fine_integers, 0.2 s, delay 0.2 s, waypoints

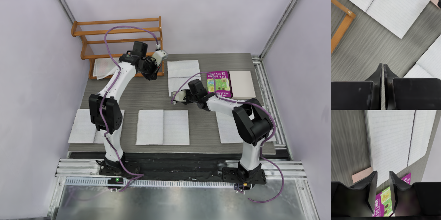R 434 -52 65, 62 38 -69, 73 7 68, 19. L 453 146 184, 42 -49 -76, -75 -66 0, 0. Camera -154 23 949, 47 7 -88, 6 -100 -5
43399,-5191,6454,16617,20846,10693,1900,45288,14626,18396,24657,-11193,8988,0

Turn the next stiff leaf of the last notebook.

40990,-4886,5868,17162,21186,10487,1946,45251,14638,18309,24663,-11222,8846,0
